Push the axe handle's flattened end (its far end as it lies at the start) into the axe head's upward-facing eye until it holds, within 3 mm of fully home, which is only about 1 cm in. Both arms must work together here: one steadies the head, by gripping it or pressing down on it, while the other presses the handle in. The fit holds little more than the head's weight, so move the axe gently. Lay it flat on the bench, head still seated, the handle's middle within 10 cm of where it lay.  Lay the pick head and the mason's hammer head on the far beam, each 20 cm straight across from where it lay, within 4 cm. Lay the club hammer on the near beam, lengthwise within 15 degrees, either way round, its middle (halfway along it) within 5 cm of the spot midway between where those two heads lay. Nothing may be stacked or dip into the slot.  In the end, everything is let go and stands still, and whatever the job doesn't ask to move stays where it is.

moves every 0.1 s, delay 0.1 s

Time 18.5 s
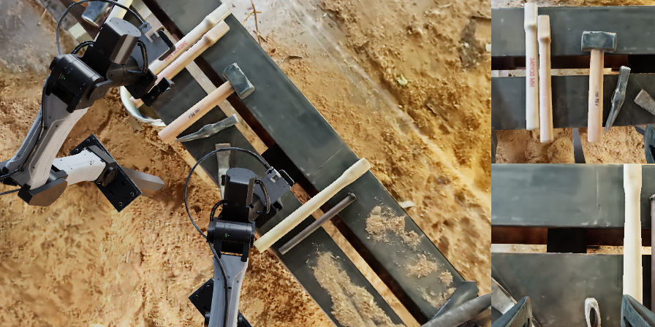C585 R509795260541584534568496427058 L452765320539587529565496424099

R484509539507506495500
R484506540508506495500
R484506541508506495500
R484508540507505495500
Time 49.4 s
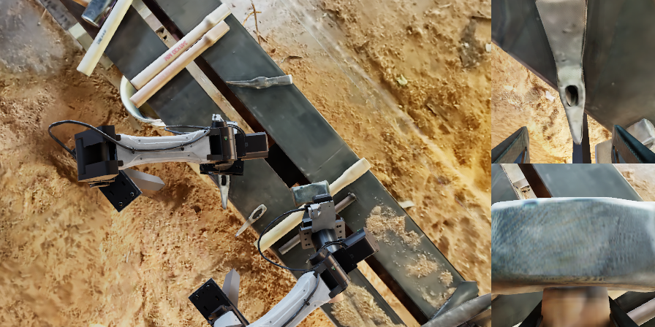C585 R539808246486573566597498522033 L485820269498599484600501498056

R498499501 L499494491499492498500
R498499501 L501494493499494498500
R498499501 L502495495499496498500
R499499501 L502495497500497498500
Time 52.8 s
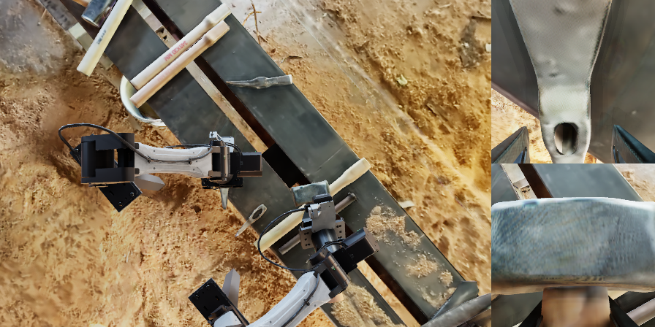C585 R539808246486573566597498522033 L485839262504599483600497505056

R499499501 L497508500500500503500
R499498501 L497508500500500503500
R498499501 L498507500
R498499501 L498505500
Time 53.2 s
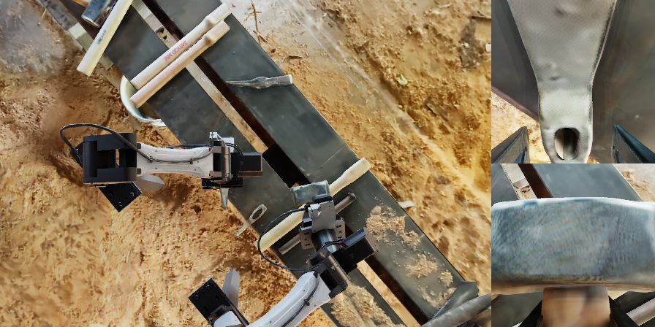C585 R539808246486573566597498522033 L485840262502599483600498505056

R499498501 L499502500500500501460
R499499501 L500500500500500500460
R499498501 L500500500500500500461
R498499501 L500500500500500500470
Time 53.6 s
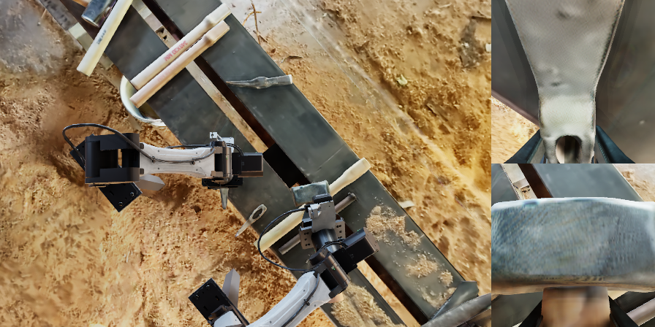C585 R539808246486573566597498522033 L484841262502599483600499505030

R499499501 L500500500500500500470
R499498501 L500500500500500500470
R499499501
R498499501
R498499502
R499499501
R499499501
R499499501
R499499501
R499499501
R499499501
R498499501
R499499501
R499499501
R499499501
R498498501 L500495500
R498499501 L500490500
R499499501 L500473500
R499499501 L500456500
R499499501 L510445507500498499490
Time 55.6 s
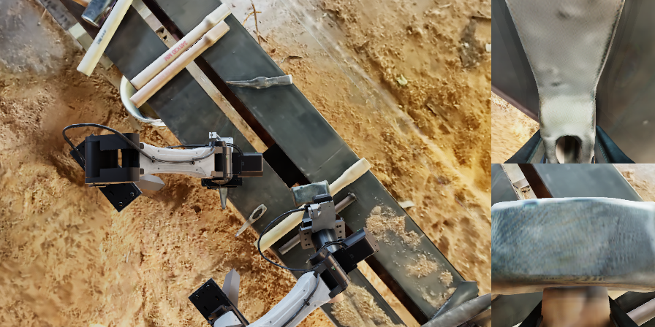C585 R539808246486573566597498522033 L483840262499599483600502506030

R499498501 L521439513500496496490
R499499501 L529451522500493495490
R499499501 L531467529500491497490
R498498501 L529483531500490499490
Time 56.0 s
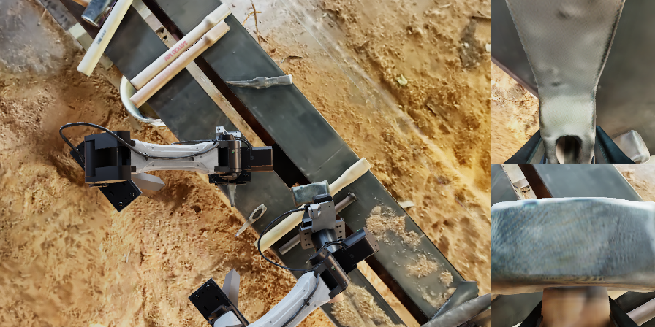C585 R539808246486573566597498522033 L491827265503599483600498509030

R498499501 L529493530499490501490
R499498501 L531493530500490499490
R499499501 L536489531500490497490
R499499501 L527486523500492496490
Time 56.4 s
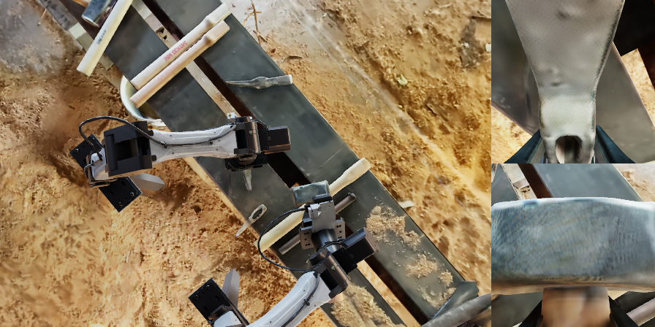C585 R539808246486573566597498522033 L500828274502599483598501519030

R498499501 L527486523500492497490
R499499501 L527488525500491498490
R499498501 L536488530500490497490
R499498501 L527489525500492496490
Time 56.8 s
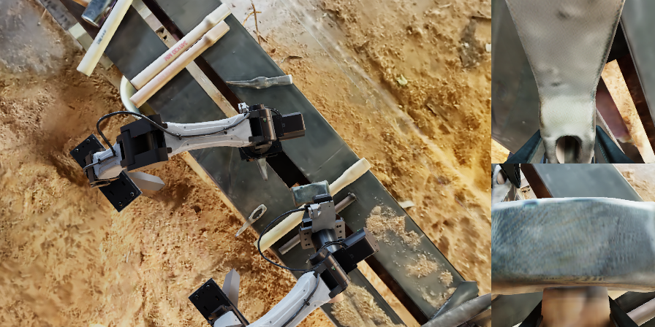C585 R539808246486573566597498522033 L510829281504599484597500526030

R498499501 L524491525500492497490
R498499501 L524493524500492499490
R499499501 L529494524500492498490
R499499501 L524501522500493498490
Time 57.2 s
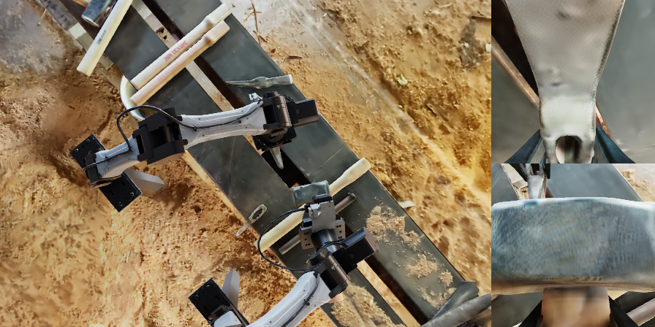C585 R539808246486573566597498522033 L519831288506599484594499533030

R499498501 L513504517500495500490
R499499501 L508503514499496501490
R499499501 L508500511500497499490
R498499501 L507497510500497498490
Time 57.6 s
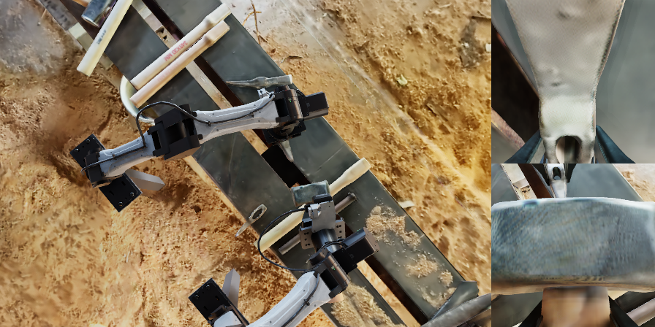C585 R539808246486573566597498522033 L523837292505599484593502537030

R498499501 L506494509500498497490
R499498501 L507494509501498497490
R499498501 L508495509501498496490
R499499501 L509495509501498496490
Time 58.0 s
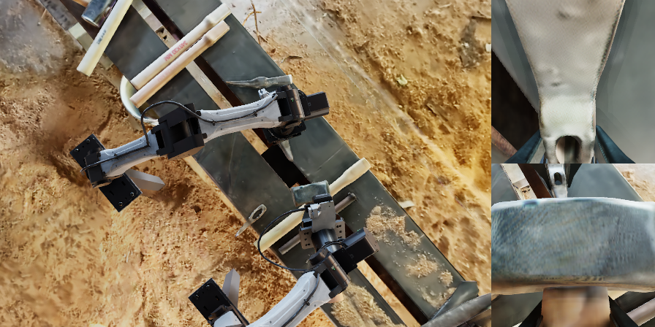C585 R539808246486573566597498522033 L523840292502599483593504537030

R498499501 L509493509501498495490
R499499501 L508495509501498496490
R499499501 L508497509501498496490
R499499501 L508497509501498496490
R498499501 L507497509501498496490
R499499501 L507497509501498496490
R499499501 L507497509501498496490
R499499501 L507497509501498496490
R498499501 L507497509501499496490
R499499501 L506497508501499497490
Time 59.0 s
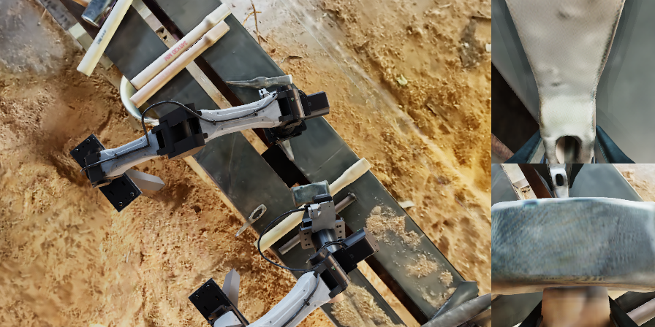C585 R539808246486573566597498522033 L523841293503599483593503538030

R499499501 L505497507
R499499501 L502497504501500499529
R498499501 L500497500500500500529
R498499501 L500497498500501500526
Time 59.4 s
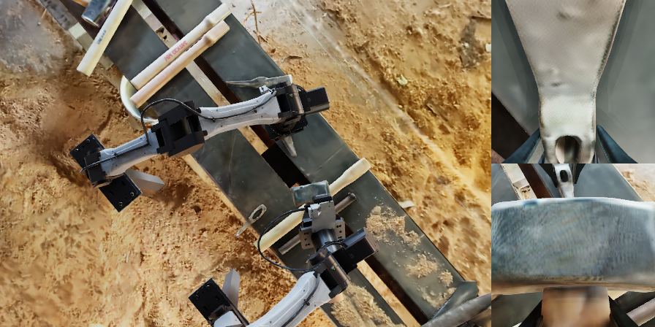C585 R539808246486573566597498522033 L525841295507598484592500539045

R499499501 L499499497
R499498501 L498499498
R499499501 L498499498
R499499501 L497500497
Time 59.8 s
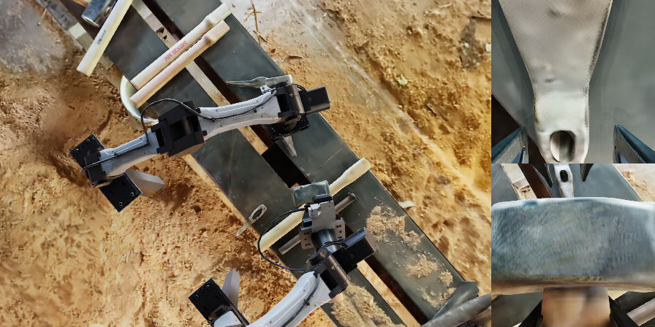C585 R539808246486573566597498522033 L526840296508598484592499539058

R499498501 L496501497
R499499501 L496502498
R498498501 L497501499
R499499501 L497501499
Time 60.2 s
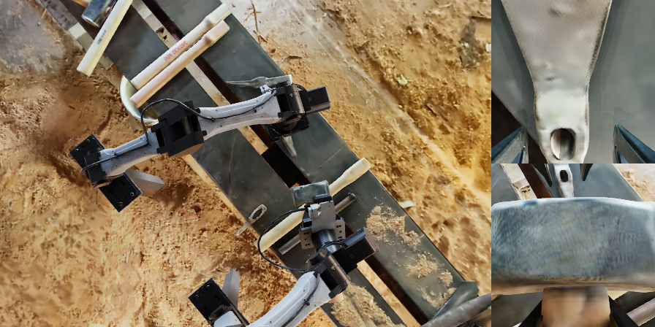C585 R539808246486573566597498522033 L526840295508598484592499539058

R499499501 L498501499
R499499501 L499501499
R498498501
R498498502
R499498501
R499499501
R499499501
R499499501
R499499501 L499496500
R499499501 L500491500
R499499501 L500476500501500498500
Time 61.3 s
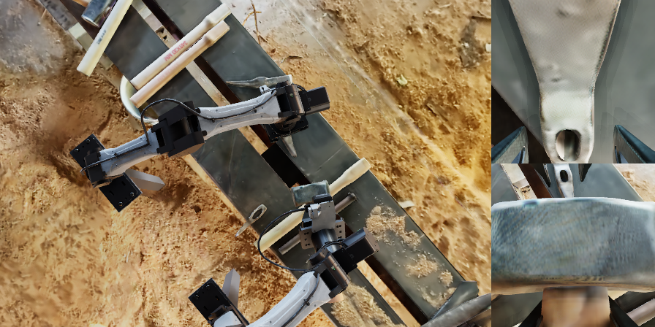C585 R539808246486573566597498522033 L525840295506598484592501539058

R499499501 L502461501501500496500
R499498501 L504460501501500495500
R499498501 L501449501502500492500
R499499501 L495443499503501492500
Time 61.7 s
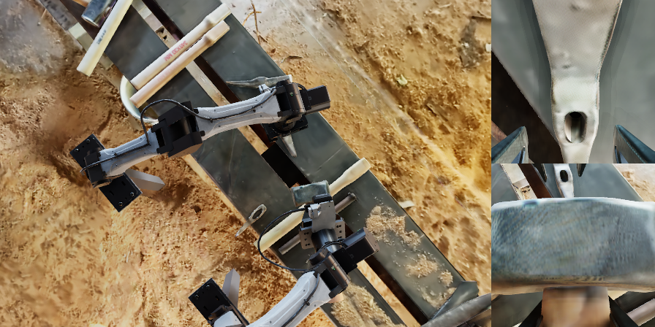C585 R539808246486573566597498522033 L524836295505598483592501539058

R499499501 L493445499503501492500
R499499501 L482453497504502493500
R498499501 L470466495505503495500
R498499501 L467475494505504495500
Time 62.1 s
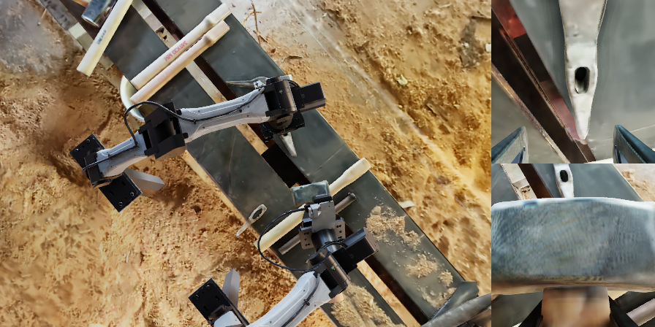C585 R539808246486573566597498522033 L519823294509598485593497538058

R494499504501499501490 L472475497507505492500
R490500507501498501490 L475475499509505490500
R487500509501497501490 L472478499509506491500
R477502515502496501490 L471479499509506491500
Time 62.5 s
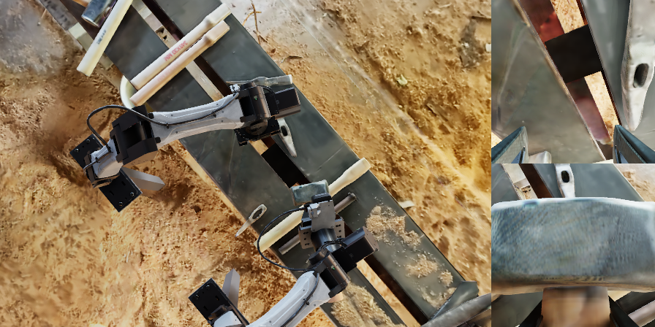C585 R538808246485573566597499523033 L505819290508599487594497534058

R471504519502495501490 L471479498509506491500
R466504522502494501490 L470480498509506491500
R464501524503494499490 L469481497509506491500
R467498526504495498490 L469481497509506492500
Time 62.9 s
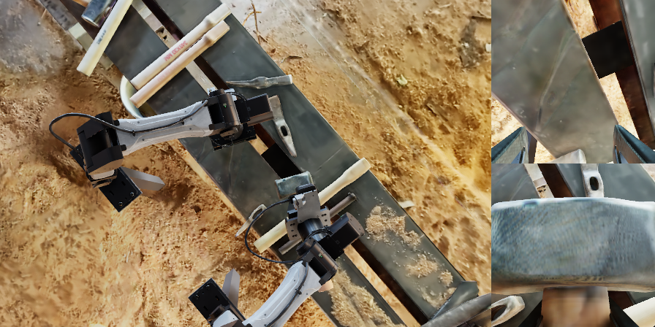C585 R528811251477573564595503531033 L491815288510599491596493529058

R469497527504496497490 L469482497509506493500
R471497527504497496490 L468483497509506493500
R473498528504497495490 L466484497509507493500
R475499528504498495490 L465484497509507494500
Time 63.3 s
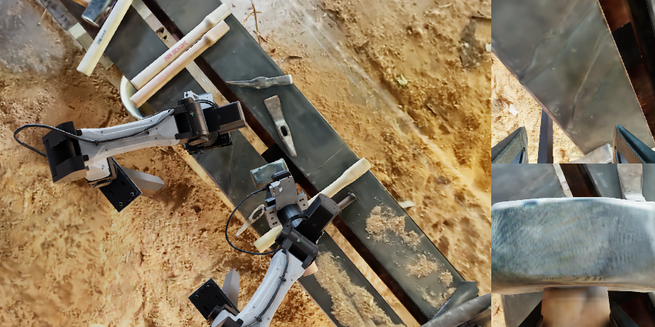C585 R514812259469572562592505540033 L478811285513599496597488523058

R476500529504498494490 L464485497509506494500
R478502530504499493490 L462487496509506496500
R480505531504499493490 L460489496508506497500
R480508533504500493490 L461495496508506497484
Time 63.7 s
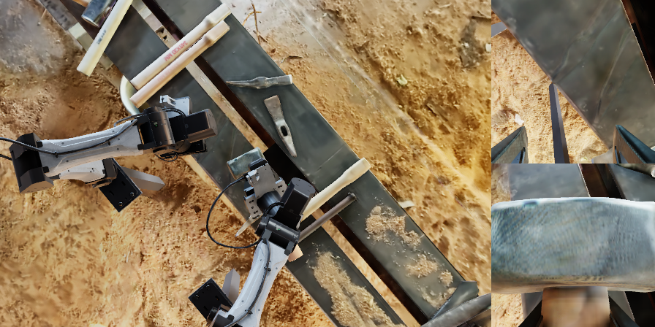C585 R500812265462570560587506548033 L465808283518598502597482516058

R480511535503500493490 L462502496508506498484
R482511536504500492490 L464507496508506498490
R482508539505500492490 L468513498508506498500
R483503543507500491490 L472518499508505497500
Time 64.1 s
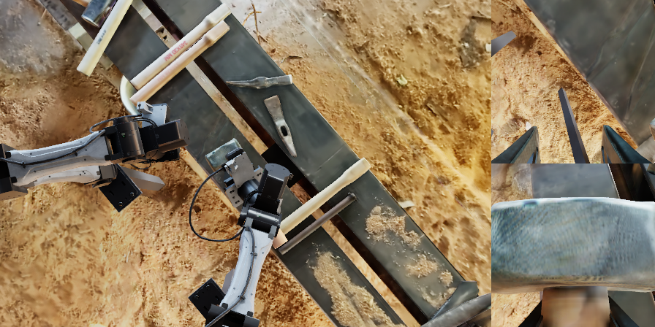C585 R488816270455571555583510555033 L451809280520598506598480509043

R484497547509501491490 L475521500508505497500
R484492551512500491490 L484516501507504496500
R483489554514500491490 L492510503507503496500
R483489554514500491490 L498505504506503495500
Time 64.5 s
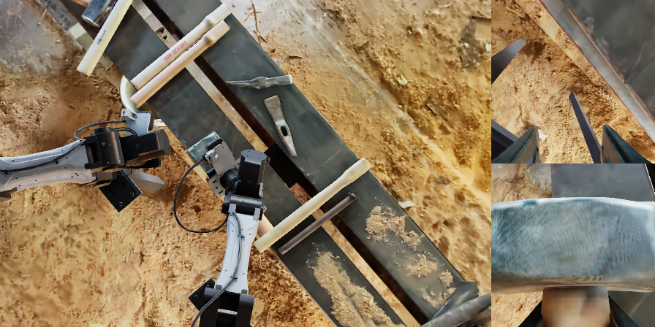C585 R475821276450572548578512562033 L440817278520598509598480504043

R481493554513500492490 L502502505505502496500
R480496553513500492490 L505499505504501495500
R485496549513501492490 L508496506504500496500
R493506544514503492490 L508496505504500496500
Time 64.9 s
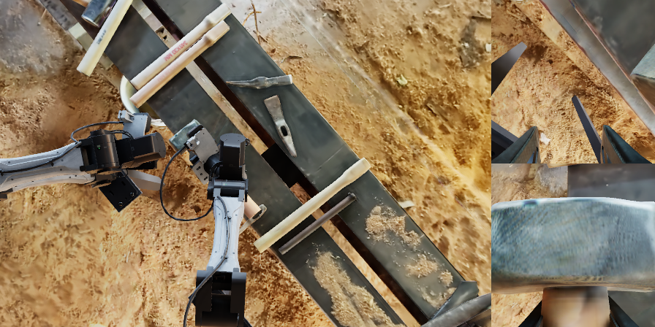C585 R465823283447572545573512567033 L439818278520598510598480502043

R499514541514504492490 L508496505504500496500
R507520537514506492490 L508496505503500496500
R512521534514506492490 L507496505503499496500
R514518529514507492490 L505497503502499497500
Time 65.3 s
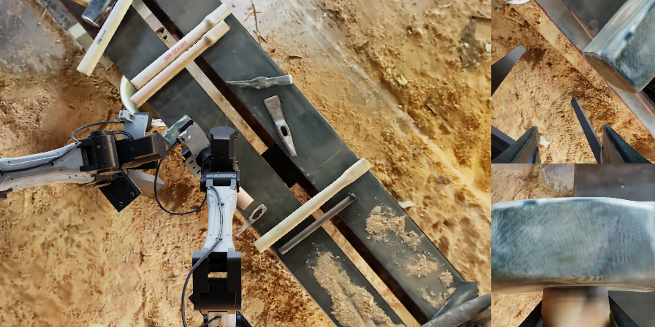C585 R461832287446572544571512569033 L440818278521597512598479501043

R513512526514506492490 L504497502
R513509525514506492490 L502498501
R514507525513506492490
R514506525513506492490
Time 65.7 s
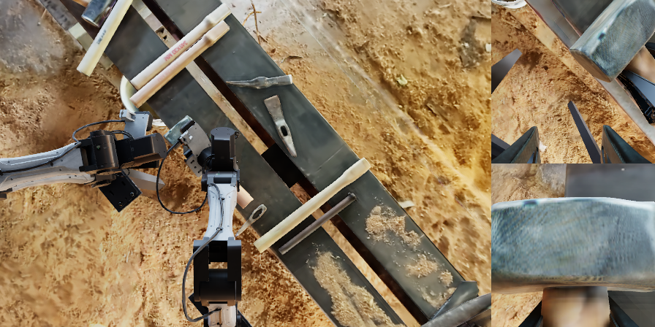C585 R461837287446571544571511569033 L441818279523596513597477501042

R514505524513506493490
R513506522512506493490
R513506520511506493490
R512508518510506493490
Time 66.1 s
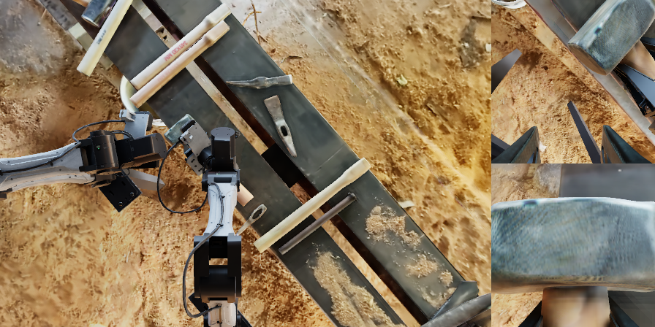C585 R461839289446570547571509570033 L441818279523596513597477501042

R512510517508506493490
R512509516508506493490
R512509514507506493490
R512508513506507493490
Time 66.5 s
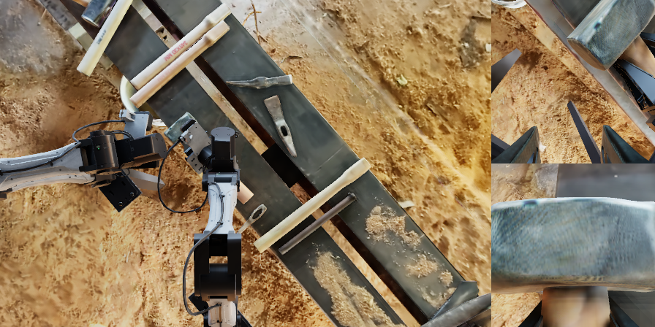C585 R461839290446568549571507570033 L441818279523596513597477501042

R512508512505507493490
R513508512505507493490
R513508512505507493490
R513508512505507493490
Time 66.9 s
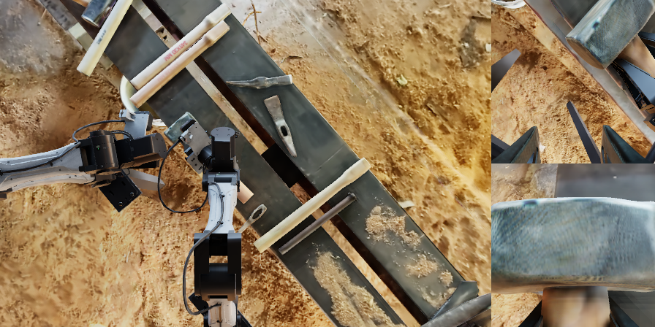C585 R461840291446568549571506570033 L441817279523596514597477501042

R513507511504506493490
R512507509503506493530
R510506506502505494530
R508507503500504496526
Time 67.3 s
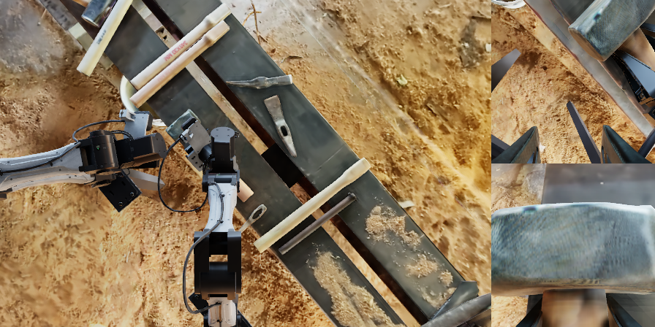C585 R462839294448565555573500568048 L441817279523596514597477501042

R507515492493503496500
R506520487490503496500
R506521486489503496500
R505521486489503497500
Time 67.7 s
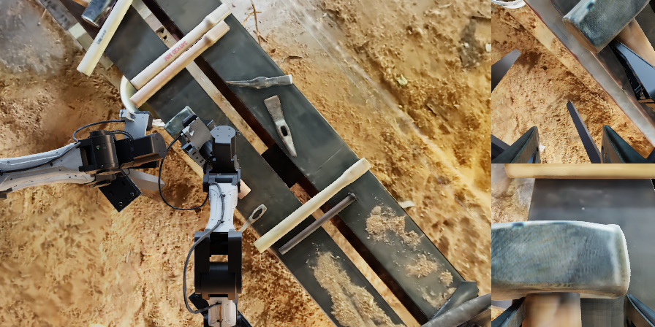C585 R463836297449562560574495567061 L441817279523596514597477501042

R504520486489502497500
R504519486490502497500
R504518486490501498500
R503515487492501499500
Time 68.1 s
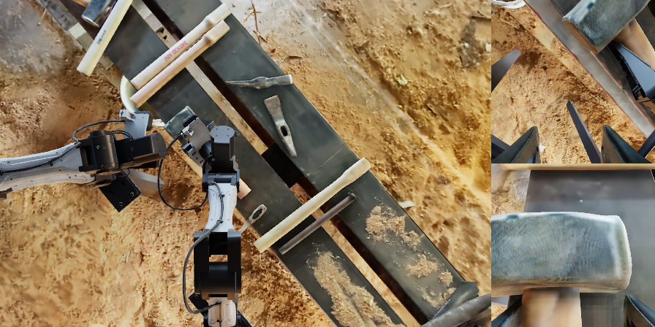C585 R463838297452564560575495566061 L441817279523596514597477501042

R500512489493500500500
R498508492495499501500
R497506494497498502500
R498503496
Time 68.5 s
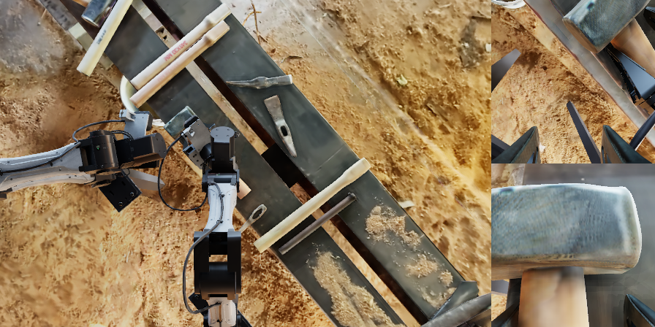C585 R464841294454569556576497565061 L441817279523596514597477501042

R497502498
R496502498
R497501498
R498501499
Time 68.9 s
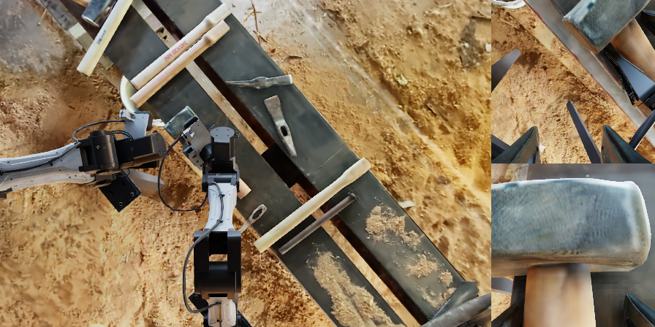C585 R464841294453569555575498566061 L441817279523596514597477501042

hold
hold
hold
hold
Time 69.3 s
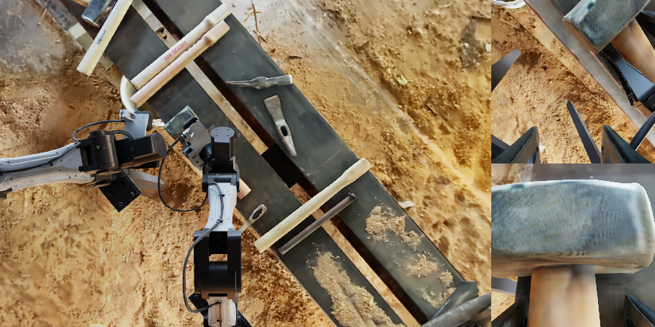C585 R463841294452568555575499567061 L441817279523596514597477501042

R500495500
R500490500
R500475500
R501460500
R501454500
R503442503503502499477
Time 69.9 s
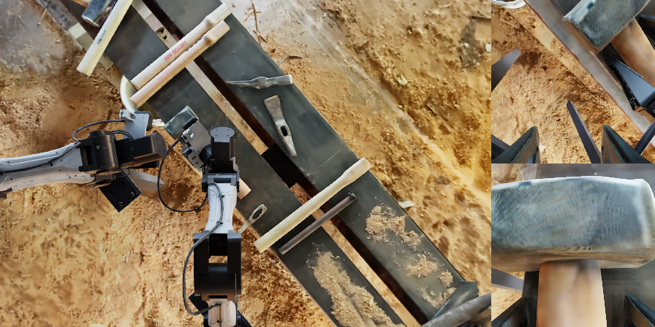C585 R463839292452570553574501567062 L441817279523596514597477501042

R506437503504503499477
R507443502503504499488
R519452496503510499500 L504501495502502499500
R532462491502517499500 L508501491504504499500
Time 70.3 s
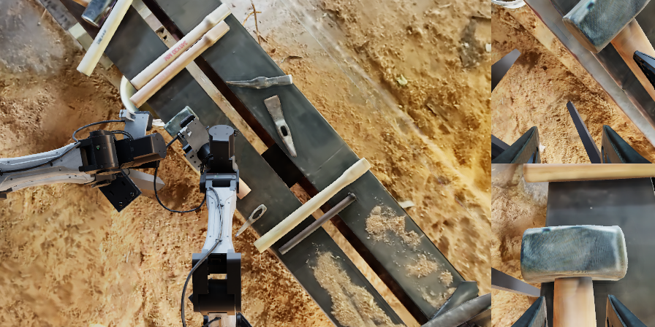C585 R463826292452569555575500566039 L441817279523596513597477501042

R544474484501523499500 L515503484508508498500
R549482481501527499500 L522504482513508496500
R539485488502523499500 L521504487513505496500
R539483492504523498500 L525505487515503494500
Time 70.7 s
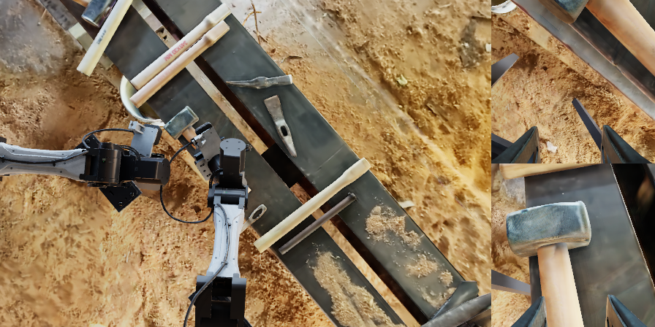C585 R474822285462570560585501552039 L445818270526595514596476483042

R542480494506524498500 L528504487516503493500
R538479495507521498500 L525503488515504493500
R542479493507523498500 L529502486515505492500
R543478493508524497500 L533499483516506490500
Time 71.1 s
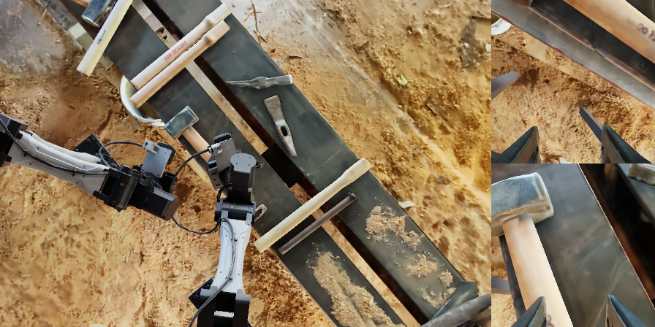C585 R484823281475571566594501535039 L451821264529593523593478470042

R538480494507521497500 L530497484514506490500
R542479493507523497500 L532498482514507490500
R544479492507524497500 L533498482516508490500
R540480492507522497500 L529497484514508490500
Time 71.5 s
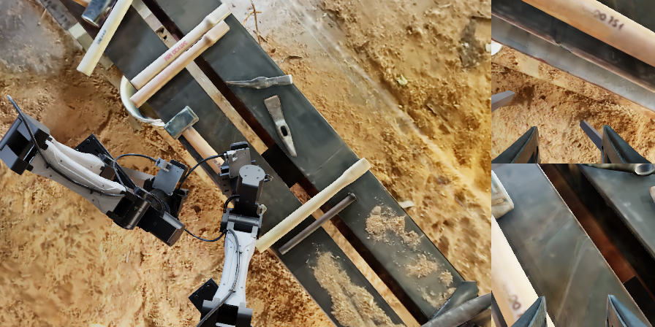C585 R493822276488571570599500517039 L459822256536588531588479458042

R542480491507523497500 L531498481515510490500
R544480490507524497500 L532498481516511490500
R540481491507522497500 L529498483515510492500
R543480489507523497500 L531499480516511492500
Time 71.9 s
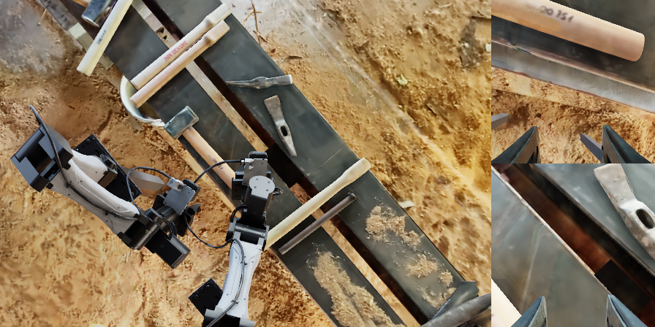C585 R504822272502571571600499497039 L467823248545581537581480446042

R545480488507524496500 L532498479517513492500
R540480490507522496500 L528498482516512493500
R543480488507523496500 L529498480517513493500
R544480487507524496500 L530498479518514492500
